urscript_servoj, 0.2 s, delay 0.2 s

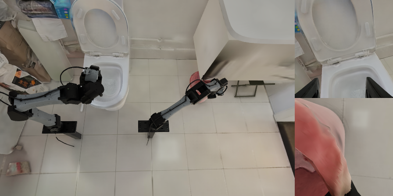R joints -59 163 130 -48 -1 27, 283 -784 255, 11 -13 -99, -99 -7 -10, 3. L joints -78 83 84 -48 -69 -31, 218 26 727, 97 -5 -26, -11 -97 -24, 52. Camera -256 -205 1505, 38 -6 -92, -2 -100 5
servoj([-1.0373, 2.8369, 2.2699, -0.8319, -0.0254, 0.4730]) # right
rq_move(246) # right
servoj([-1.3695, 1.4466, 1.4590, -0.8290, -1.2124, -0.5345]) # left
rq_move(120) # left

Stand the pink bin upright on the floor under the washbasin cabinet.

servoj([-1.0397, 2.8444, 2.2722, -0.9129, -0.0553, 0.4521]) # right
rq_move(255) # right
rq_move(119) # left
